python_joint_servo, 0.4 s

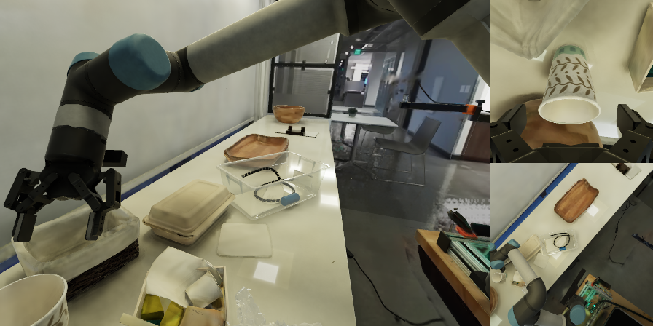R joints -192 -44 64 -89 -55 56, 732 126 153, -18 62 -77, -96 -26 1, 85. Camera 429 354 375, 16 -93 -34, -98 -19 4
arm.servo_j([-3.349, -0.776, 1.123, -1.545, -0.966, 0.984])
arm.gripper.move(0.085)

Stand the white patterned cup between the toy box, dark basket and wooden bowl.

arm.servo_j([-3.349, -0.783, 1.122, -1.545, -0.968, 0.984])
